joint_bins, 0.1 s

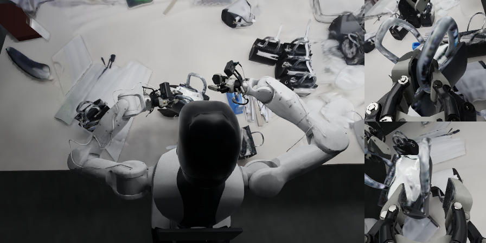R joints -140 26 146 -107 26 -28 18, 451 -92 437, 30 91 -28, 87 -39 -31, 59. L joints 52 -32 -64 -123 26 -36 -26, 382 58 436, 27 -94 -22, -94 -21 -25, 3. Camera -45 52 1327, 32 0 -95, -1 -100 0

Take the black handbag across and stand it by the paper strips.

125 129 128 127 127 130 124 126 128 128 128 128 128 128 128 0
